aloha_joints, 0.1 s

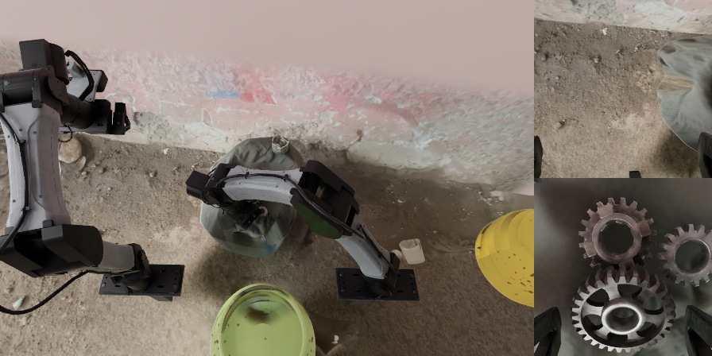R joints 67 129 98 -63 15 109, 199 54 21, 22 -15 -96, -66 -75 -3, 78. L joints 14 78 97 -83 7 12, 281 357 307, 46 -1 -89, 0 -100 1, 98. Camera -171 -13 886, 49 0 -87, 2 -100 1
[0.237, 1.362, 1.701, -1.446, 0.118, 0.210, 1.00, 1.176, 2.253, 1.713, -1.091, 0.263, 1.909, 0.80]

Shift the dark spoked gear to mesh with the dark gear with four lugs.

[0.237, 1.362, 1.701, -1.446, 0.118, 0.210, 1.00, 1.176, 2.253, 1.712, -1.091, 0.264, 1.910, 0.76]
